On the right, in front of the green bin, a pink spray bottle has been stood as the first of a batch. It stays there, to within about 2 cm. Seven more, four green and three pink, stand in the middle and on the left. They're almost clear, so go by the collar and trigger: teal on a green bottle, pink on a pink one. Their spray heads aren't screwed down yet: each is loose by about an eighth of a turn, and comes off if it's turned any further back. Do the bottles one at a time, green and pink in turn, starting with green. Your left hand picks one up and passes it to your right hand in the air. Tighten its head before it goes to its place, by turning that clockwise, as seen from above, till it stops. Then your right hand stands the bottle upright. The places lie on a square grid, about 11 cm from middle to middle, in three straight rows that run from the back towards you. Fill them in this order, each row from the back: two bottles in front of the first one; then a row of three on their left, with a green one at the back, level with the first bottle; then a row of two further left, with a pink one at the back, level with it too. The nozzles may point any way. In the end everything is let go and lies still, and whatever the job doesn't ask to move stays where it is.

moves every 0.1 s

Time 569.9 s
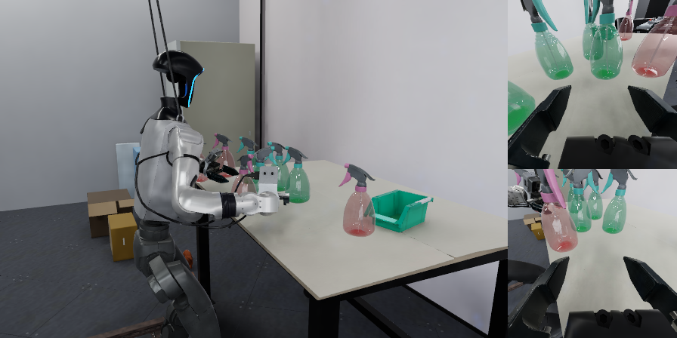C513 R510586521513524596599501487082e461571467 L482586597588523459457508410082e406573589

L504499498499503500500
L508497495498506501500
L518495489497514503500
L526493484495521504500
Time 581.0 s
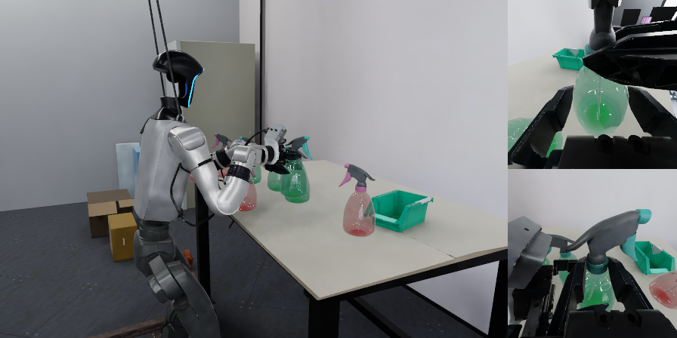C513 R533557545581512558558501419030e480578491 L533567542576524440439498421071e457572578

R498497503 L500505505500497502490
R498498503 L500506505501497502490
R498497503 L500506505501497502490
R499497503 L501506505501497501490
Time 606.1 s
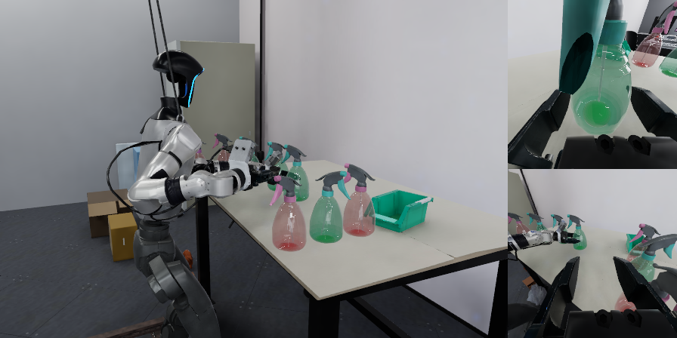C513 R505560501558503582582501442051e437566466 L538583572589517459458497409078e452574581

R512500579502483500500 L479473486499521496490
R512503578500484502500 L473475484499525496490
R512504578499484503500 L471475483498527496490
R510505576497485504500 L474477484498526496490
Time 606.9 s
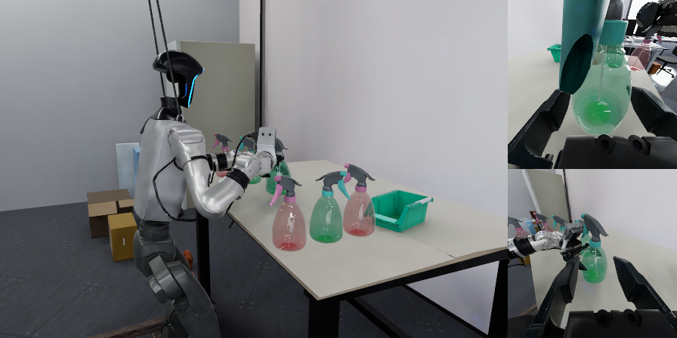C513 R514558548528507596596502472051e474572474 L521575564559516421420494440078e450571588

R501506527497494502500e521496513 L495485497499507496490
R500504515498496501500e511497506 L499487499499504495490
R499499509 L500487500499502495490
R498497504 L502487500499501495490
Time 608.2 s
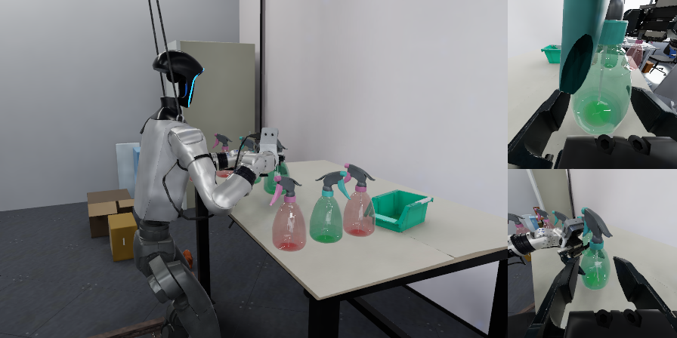C513 R515560552524510597597502476051e479571477 L520575564555516418418494443078e450571589

R499498501 L502488500499501495490
R499498501 L502487500499501495490
R499498501 L502488500499501496490
R499498501 L502487500499501496490
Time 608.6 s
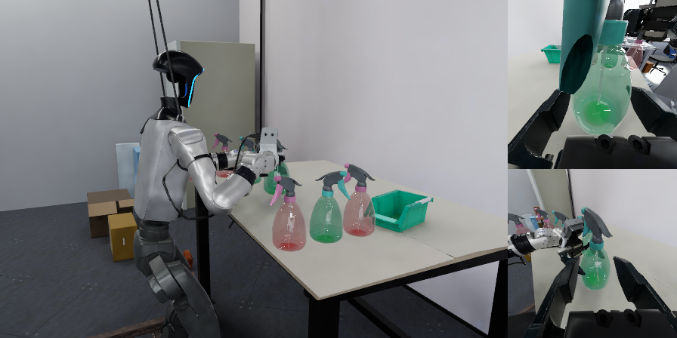C513 R515560552524510597597502476051e479571477 L520575564555516418418494443078e450571589

R499498501 L502487500499501495490
R499498501 L502487500499501495490
L502487500499500495490
L502487500499500495490
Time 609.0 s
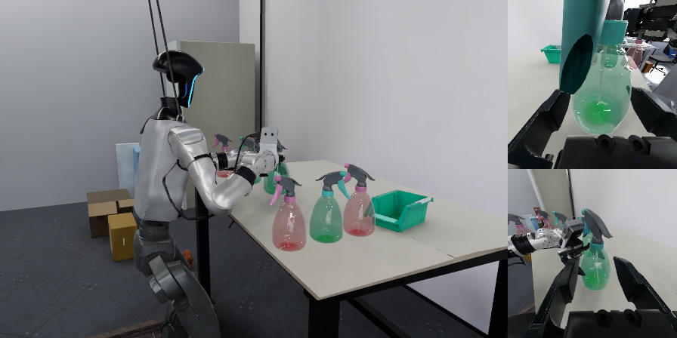C513 R515560553524510597597502476051e479571477 L520575563555516418418494444078e450571589

L502487500499500495490
L502489500499501496490
L502489501499501496490
L502489501499501496490
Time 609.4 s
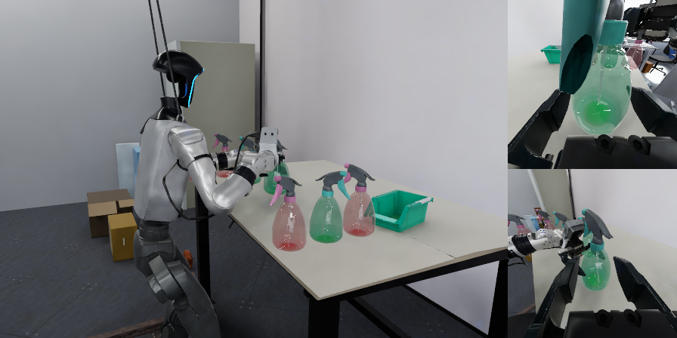C513 R514560553524510597597502476051e479571477 L520575563555516418418494443078e450571589

L502488500499500496490
L503487500499500495490
L502487500499501495490
L502488500499501496490
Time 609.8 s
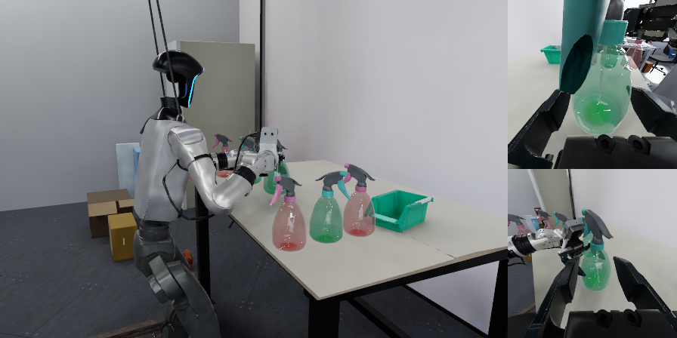C513 R514560553524510597597502476051e479572477 L520575563555516418418494444078e450571589

L502488500499501496490
L503488500499500496490
L503488500499500495490
R503501505 L503488500499501495490
R505502510 L502487500499501495490
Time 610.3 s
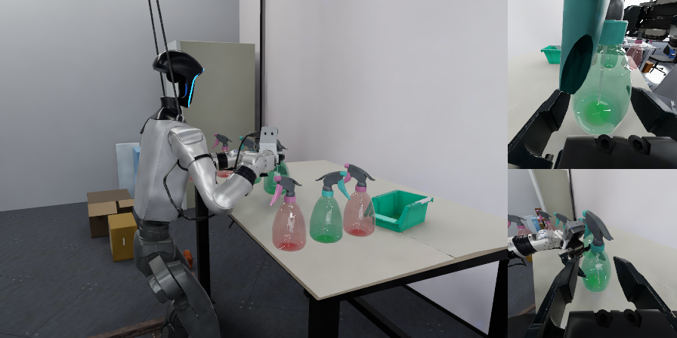C513 R514559554523509597597502477051e480572479 L520575564555516418418494443078e450571589

R509504521 L502488500499501496490
R512506529 L502487500499501496490
R512507530497502500500 L502488500499501496490
R510510526496502500500 L502487500499501495490
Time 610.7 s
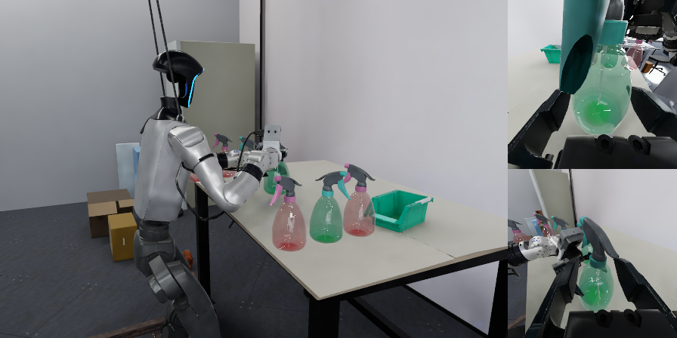C513 R517559563523508597597502477051e485572486 L520575564555516418418494444078e450571589

R507509518496501500500 L502487500499500495490
R506507513 L503487500499500495490
R505505506498501500460 L502487500499500495490
R503503503499501500460 L502488500499501496490
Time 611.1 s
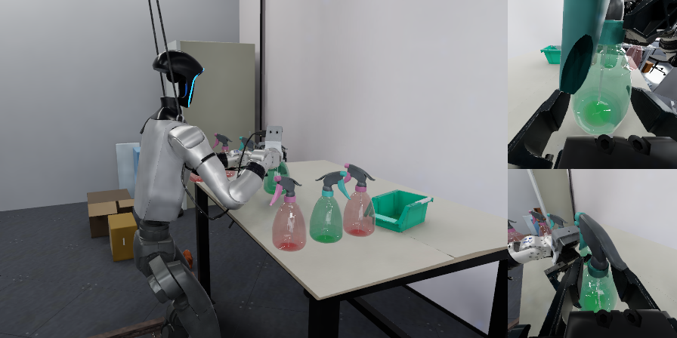C513 R519560568523510597597503477034e487572490 L520575563555516418418495444078e450571589

R502502500499501499462 L502488500499501496490
R501501500499501499470 L502489500499501496490
R501501500499501499470 L503488501499500496490
R501501500500501499470 L503488501499500496490
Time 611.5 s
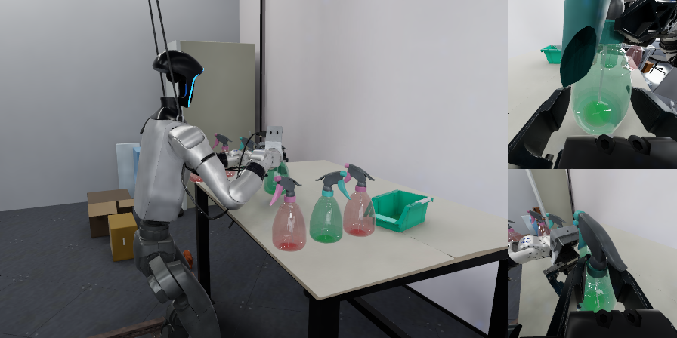C513 R519561568523510597597503476030e487572490 L520575563555516418418494444078e450571589

L502488500499500496490
L502488500499501496490
R501500500499505499490 L502488500499496495490
R502500499499509499490 L503490501499492496490
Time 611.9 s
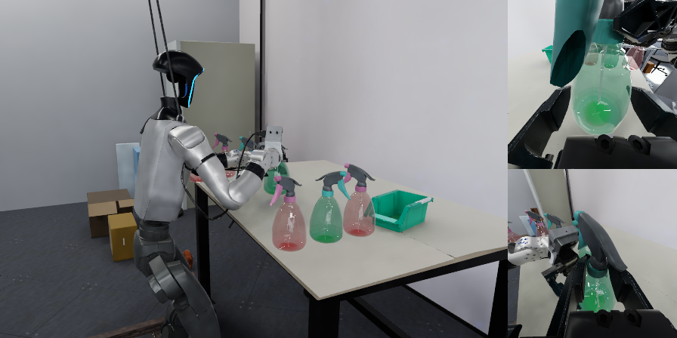C513 R519561568526510596596502473030e486572490 L520575564558516420419494441078e449572589

R501500499499514499490 L502489500500486496490
R502498499500518499490 L503488500500483496490
R502498499500519499490 L503487500500481496490
R503498498500519498490 L503487500500482496490
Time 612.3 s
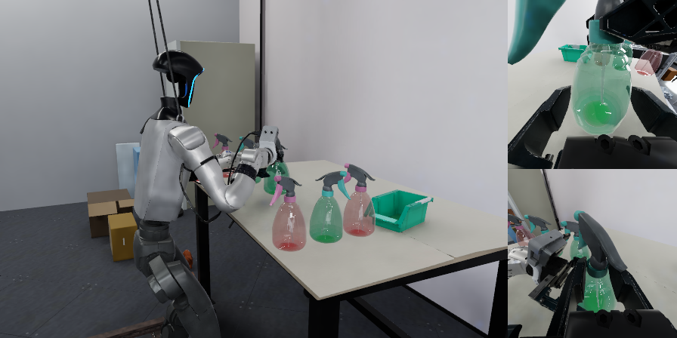C513 R520561568545511589589503454030e483576494 L520575564573516433433494426078e443577586

R502499498499516498490 L502488500501484496490
R502500498499515499490 L502489501501486496490
R502500499499512499490 L502490501501489496490
R502501499499510499490 L502491501501491497490
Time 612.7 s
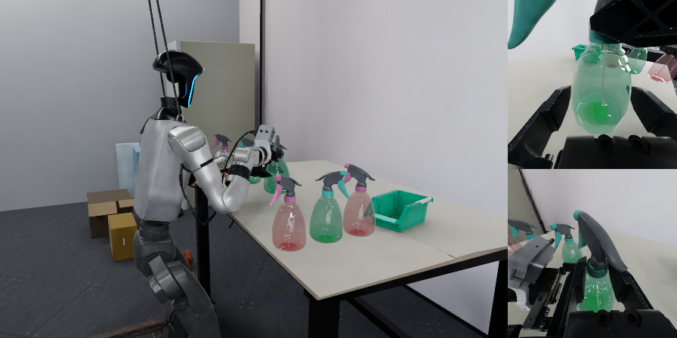C513 R520560568558510581581503441030e481578498 L520574564583516446446495416078e439580583

R501501499499508499490 L502491500501493497490
R501501498499507499490 L502491500501494497490
R501502498498507499490 L502492500501494497490
R500500500500500500490 L500500500500500500490
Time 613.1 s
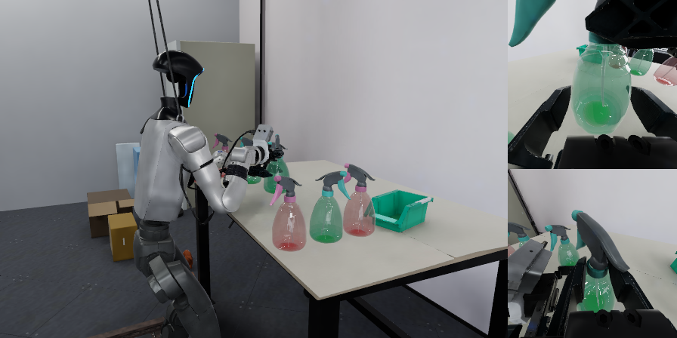C513 R520560567564510576577502436030e480579500 L520574564586516451452495413078e438581581

R500500500500500500490 L500500500500500500490
hold
R500497500 L501497501
R500498500 L500497500
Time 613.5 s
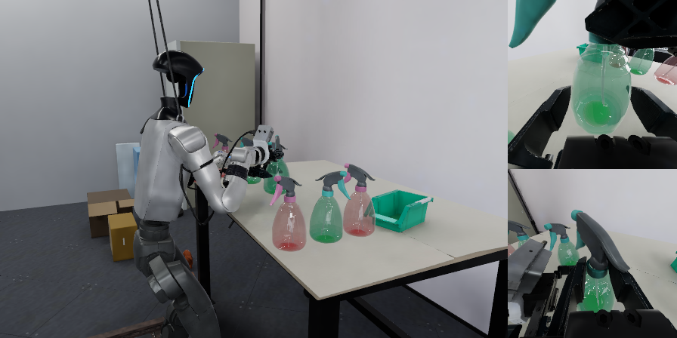C513 R520560567563511577577502436030e480579500 L520575564586517451451495413078e438581581

R500498500 L500497500500500499514
R500497500 L500497500500500499505
R500497500 L500497500
R499498500 L501495500
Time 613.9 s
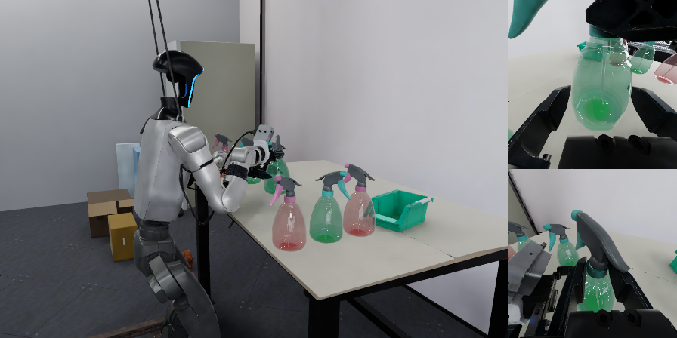C513 R521560567564511576577502436030e480579500 L520575564586518452452494413081e438581581

R499498501 L501494500
R499498501 L501494500
R499498501 L495494503
R499499501 L488494507
R504499495500503500490 L473493516499499497500
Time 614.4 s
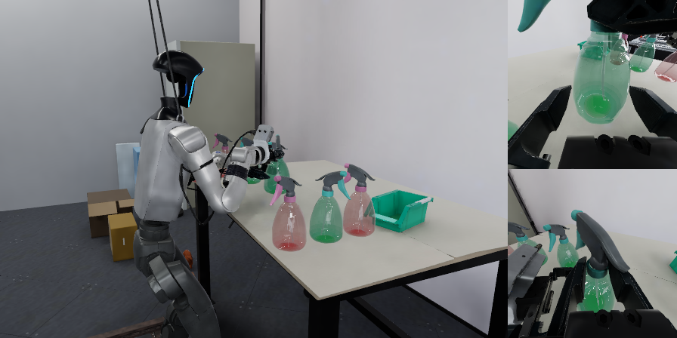C513 R521560567564510576576502435030e480579500 L517576566586519453453495412081e434581582

R510500490500506500490 L462491522499498497500
R526503474500514500490 L447491528499494495500
R538506463499520501490 L438491531499489493500
R551506450499526500490 L433490534500485492500
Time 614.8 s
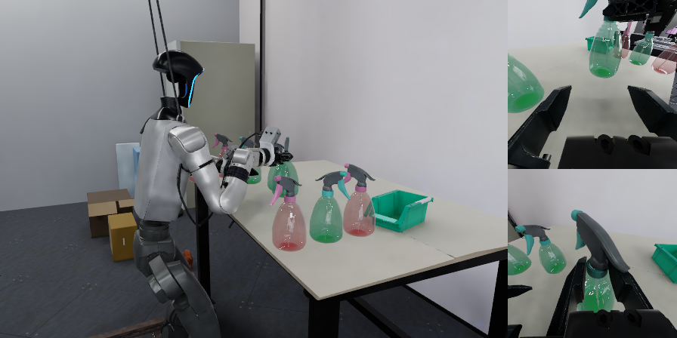C513 R530561558576511565565503424030e479579498 L497579577590519462463492408081e415581579

R557505445499529500490 L434487536501483490500
R559507442500531500490 L434486538502481491500
R559508442500532500490 L434487540503480492500
R554508446500530499490 L435488543504480494500
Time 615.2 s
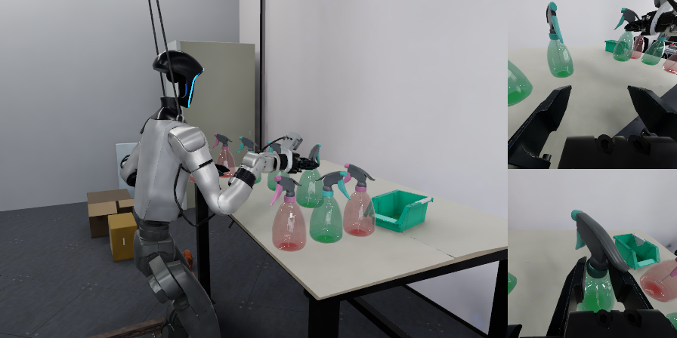C513 R549564539593513534534504406030e480579497 L474578590598515484485493401081e395575567

R550508451499527498490 L435490545504479496500
R538511462499521498490 L435494550503477498500
R529512471499516499490 L435495552503476498500
R517511483499510499490 L439498558503475499500
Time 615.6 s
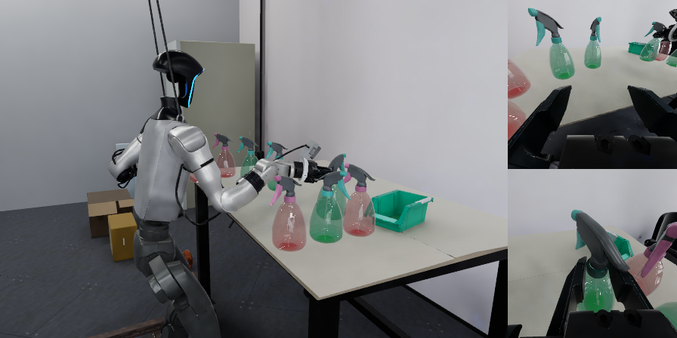C513 R562570526599514511510504401030e482578498 L453578607599513510511495401081e389570561

R509509492499505498490 L441501563502474499500
R503504497499502498490 L447504565502475500500
L451505566502476500500
R499501502 L459505557502479500500
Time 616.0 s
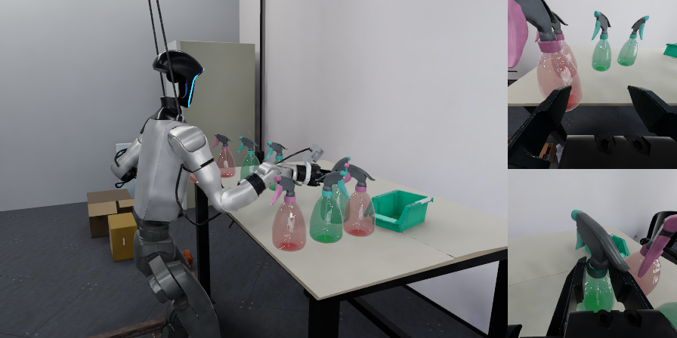C513 R563571524599512507506504400030e482578498 L438580628592513536537496407081e390570566

R499501502 L465504550502481500500
R499501502 L473502536502486500500
R500501502 L479501527502490501500
R499501502 L485499515502494501500
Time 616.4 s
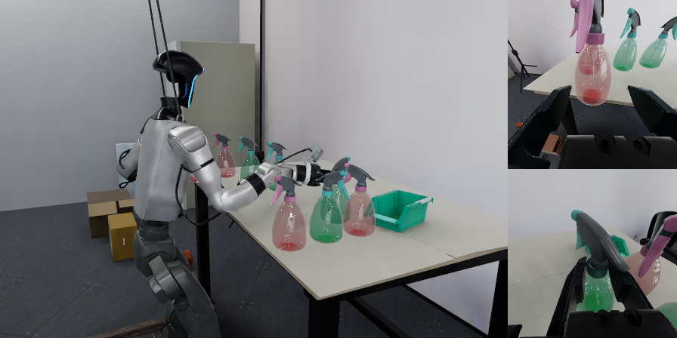C513 R563571524599512507506504400030e482578498 L431583640587512548549495413081e392571572

R499501502 L490497508502496501500
R499501502 L492495504502498501500
R499501502 L494494504503498501500
L494494503
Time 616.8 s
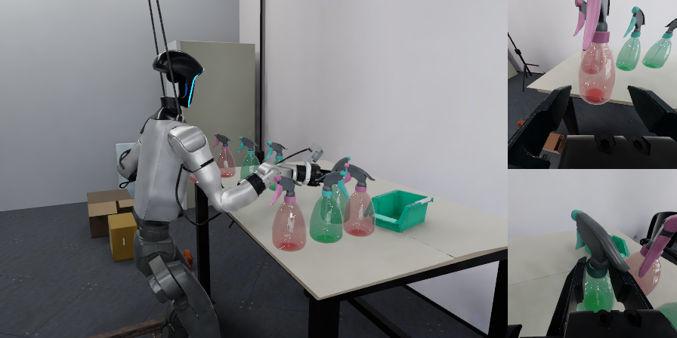C513 R563571524599512507506504400030e482578498 L431583641586513549550495414081e392571573

L494495503
L494494502
L494494502
L494494502
L494495502
L494495502
L494495502
L494495502
L494495502
L494495502
L494495502
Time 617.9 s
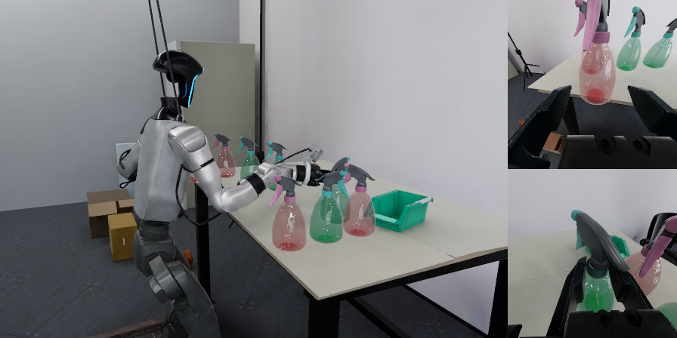C513 R563571525599512507507503400030e482578498 L431583641586513550550495414081e392571573

L494495502
L495496502
L496497501
L498498501
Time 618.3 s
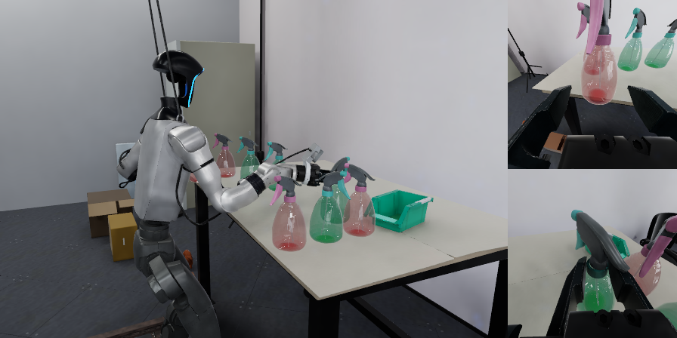C513 R563571525599512507507503400030e482578498 L429582641585512551552497414081e392571573

L498498501
hold
hold
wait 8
R500499500500500500522 L506500502499501500500
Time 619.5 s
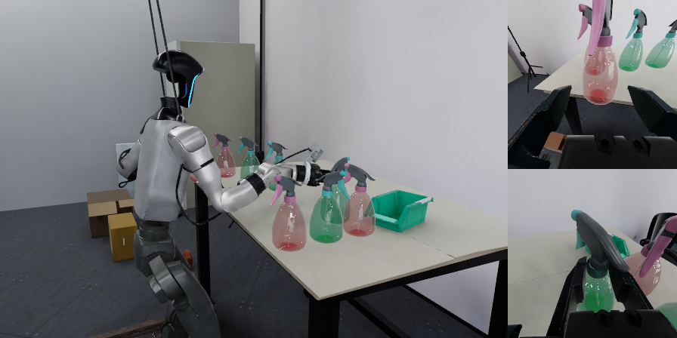C513 R563571525599512507507503400031e482578498 L429582642585512551552498414081e392571573

R500497499500500500522 L512501505
R500496499500500500519 L525502510498501501500
R501493499 L535505514
R497493498 L536505514499502503500
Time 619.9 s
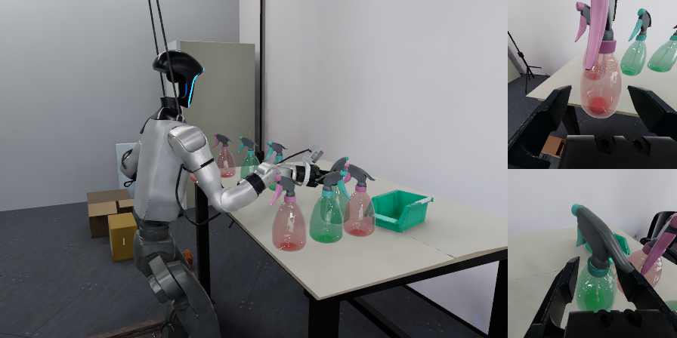C513 R563572525599514507507501400051e481578498 L437581646585512551551497414081e394572577

R493492497 L531506513499502503500
R483492497 L521506509
R476492498502499498500 L515506506
R466489504502493497500 L509505503499500501460
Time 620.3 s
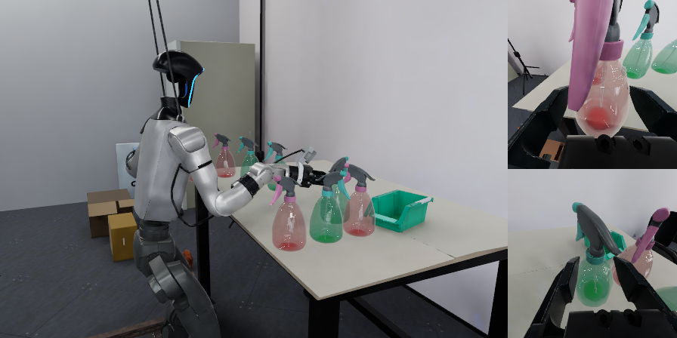C513 R556572524599514508508501400051e477580496 L444582649586513550551497414077e397573581

R461487509502487496500 L506503501499501501460
R459485518502477496500 L504503500499501501460
R461484525502470495500 L504503499499501501460
R463484529503466495500 L506499496499502501460
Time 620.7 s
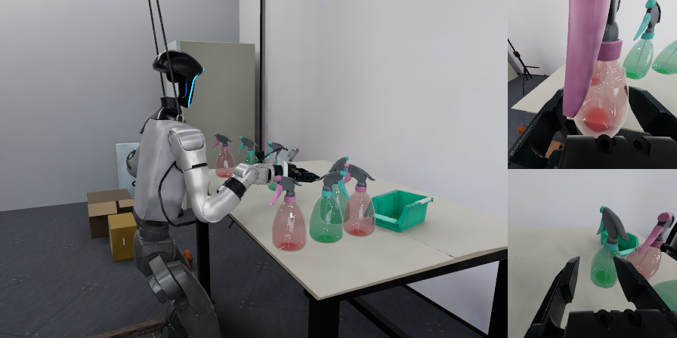C513 R543570530593512534534501406051e470581488 L444582649586514550551497414072e397572581

R465485529503465496500 L509494493499504501490
R468484529504465496500 L518488481500510501490
R469485528504465497500 L526483473500515499490
R469486527504465498500 L538482459501522499490
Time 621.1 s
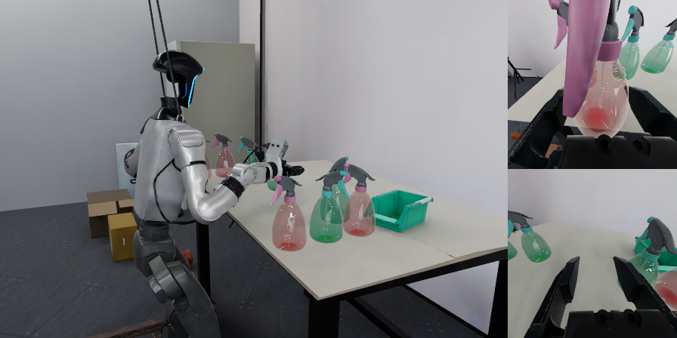C513 R531567541570509571571501430051e470578480 L449578643590515540541498409072e396571581

R470488525503466499500 L546483450500527499490
R470487524503466499500 L551486443500531499490
R470486525503465499500 L552488441500532499490
R470488525502465499500 L551492440499531499490
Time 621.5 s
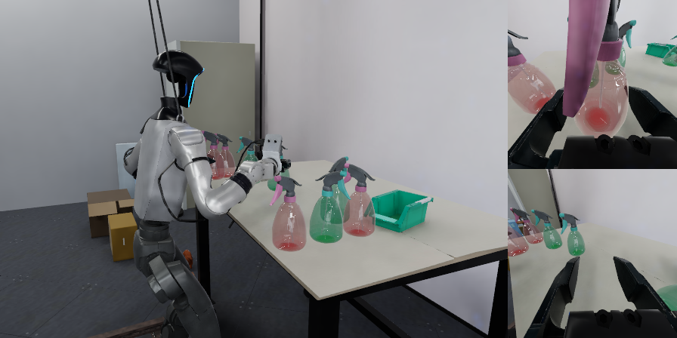C513 R519564550534507594594502466051e476574478 L465574625599515508508498400072e396571582

R471489524502465499500 L551493439500531499490
R473490521502468500500 L550496439499531500490
R476491519501470500500 L549498438500531500490
R481492514501477500500 L548500438500530501490
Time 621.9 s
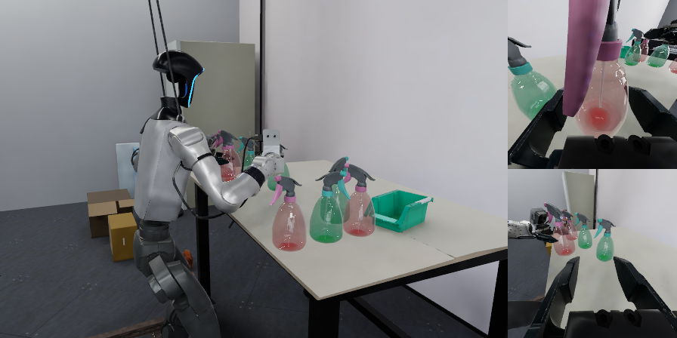C513 R509561559494507600600502505051e484571482 L482571604595513472472498404072e403572589

R486494511501482500500 L547502438500530501490
R491495507501488500500 L546502440500530502490
R495493506502491499500 L544504443501529502490
R499494502502496499500 L536506451501524503490
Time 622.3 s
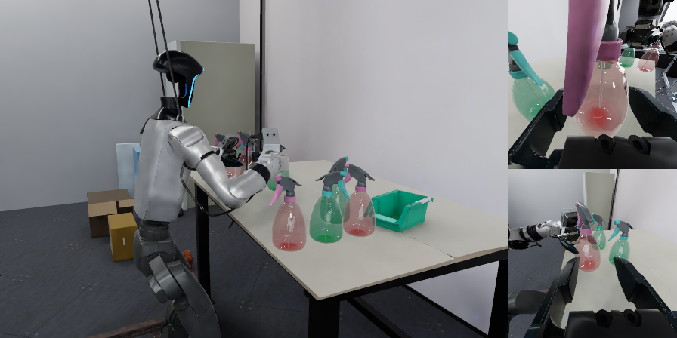C513 R505561562478507597598504522051e488569485 L498569584580512442441499419072e418573595

R502494500 L529506458501520503490
R504494499 L520505470500514502490
R504493499502501498500 L515502478501510501490
R505493499502501498500 L509501488501506500490
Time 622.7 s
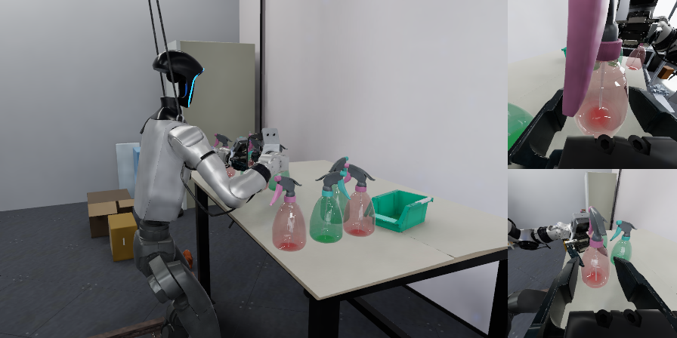C513 R504561562477507597597504523051e488569486 L504572575570514430430496429072e428574595

R504493499503501498500 L506498492501504499490
R505493499502501498500 L504497495
R505493499503501498500 L504495495501502498490
R505494499502502499500 L504494495501502497490
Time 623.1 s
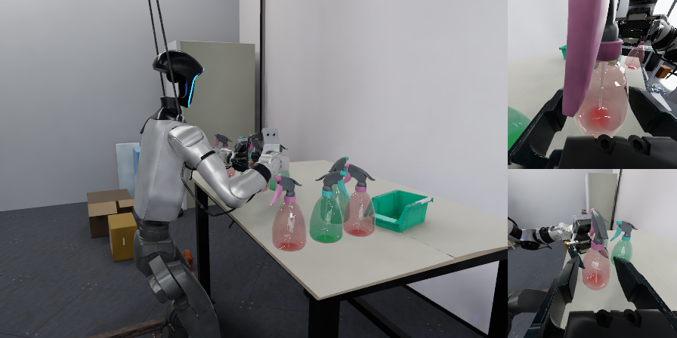C513 R504561562476507597597504524051e488569486 L504572574569515429429495430072e429574595

R505493499502502498500 L504494495501502497490
R504493499502502498500 L504494496501501497490
R504494499502501498500 L503495496
R504494499502501498500 L503495496
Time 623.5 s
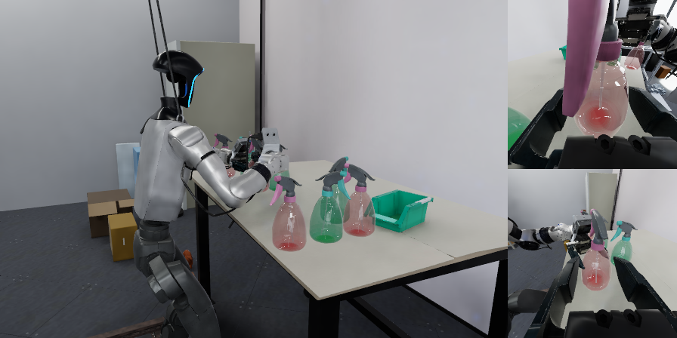C513 R504561562476507597597504524051e488569486 L504572574569514429429495430072e429574595

R505494499502502498500 L503495495502502498490
R505493499502502498500 L504494495502502498490
R505493499502502498500 L504494495502502498490
R504493499502501498500 L504494496501502498490
R504493499502501498500 L503494496501502498490
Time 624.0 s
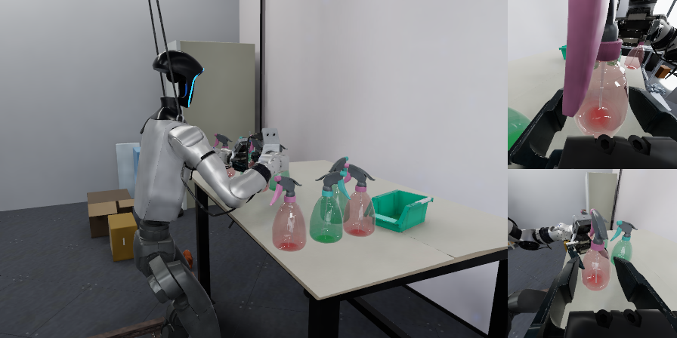C513 R504561562476507597597504523051e488569486 L504572574569514429429495430072e429574595

R504493499502501498500 L503494496501501498490
R505493499502502498500 L504494496501501497490
R505493499502502498500 L503494496501501497490
R505494498502502499500 L503494496501502497490
R504495498 L503495496
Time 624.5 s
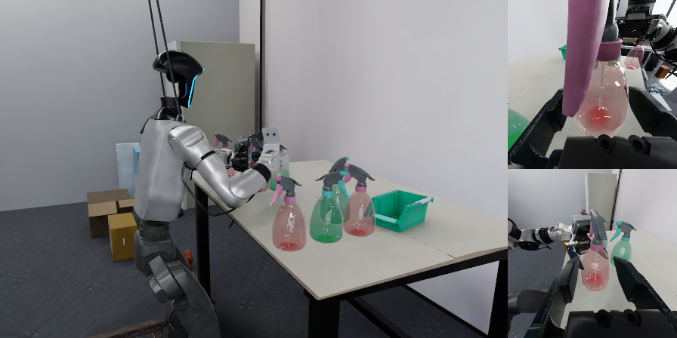C513 R504560562477507597597503523051e488569486 L504572574569514429429495430072e429574595

R504495498 L504495496
R504495499 L504494497
R503495499 L504495496
R503495499 L504494496
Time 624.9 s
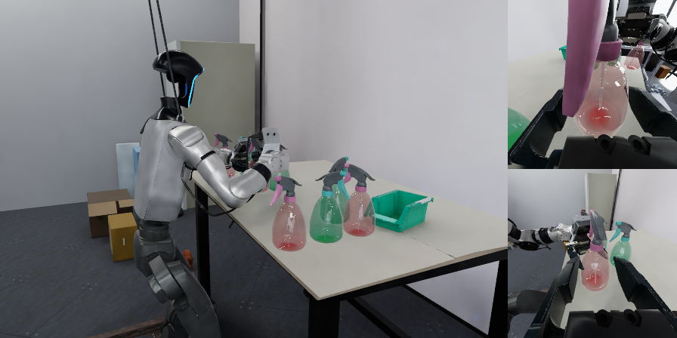C513 R505560562477507597597503523051e488569486 L504572574569514429429495430072e429574595

R503495499 L504494496
R503496498 L504494496
R503496498 L504494496
R503496499 L504494496
R502497499 L502496497
